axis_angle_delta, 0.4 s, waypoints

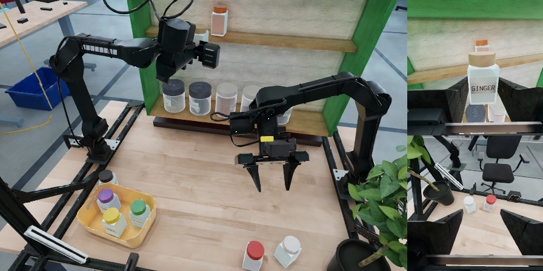R -173 -157 192, -76 -18 -62, -23 97 0, 70. L 138 101 436, 97 -25 -4, -25 -97 -6, 44. Camera -593 -34 717, 74 11 -66, 16 -99 1

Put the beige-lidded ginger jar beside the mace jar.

right position: -6.0 -3.9 -7.0; rotation: 0.12 -0.18 0.98 27.5; gripper: 7.1
left position: 5.9 2.5 4.1; rotation: -0.38 0.01 0.93 8.3; gripper: 2.6
